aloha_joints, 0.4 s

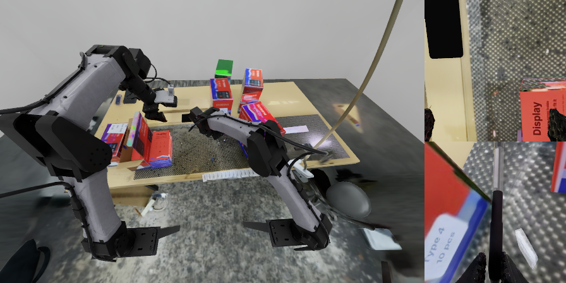R joints 40 150 129 -60 44 106, 480 -65 16, 52 -48 -71, -84 -42 -33, 14. L joints -8 128 132 -81 14 81, 465 202 166, 18 -27 -94, -98 0 -19, 83. Camera 55 15 546, 54 -4 -84, -5 -100 2
[-0.146, 2.225, 2.308, -1.414, 0.246, 1.418, 0.88, 0.691, 2.615, 2.245, -1.053, 0.774, 1.857, 0.15]

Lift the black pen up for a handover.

[-0.146, 2.225, 2.308, -1.414, 0.246, 1.418, 0.88, 0.677, 2.648, 2.316, -1.132, 0.698, 1.813, 0.14]
